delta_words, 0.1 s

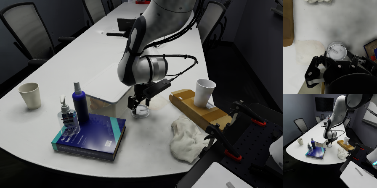R 25 590 712, 1 100 0, -71 1 -71, 87. Camera 610, 3 57 82, 100 -5 0

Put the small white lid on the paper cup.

R left 2 down 5 away 1 cw 1 tipleft 1 open 1
